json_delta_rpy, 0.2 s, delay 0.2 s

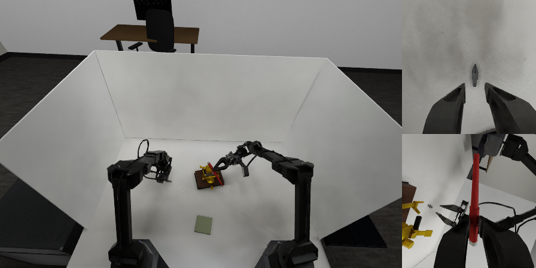R 372 -27 195, -43 86 -29, -39 11 91, 13. L 411 231 48, 1 -1 -100, 98 -22 2, 26. Camera -114 69 943, 70 -3 -72, -1 -100 3

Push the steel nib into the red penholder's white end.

{"right": {"grip": 0.01}, "left": {"position": {"x": 2.8, "y": 0.8, "z": -12.5}, "rotation": {"roll": 0.0, "pitch": 0.1, "yaw": 0.4}, "grip": 0.39}}
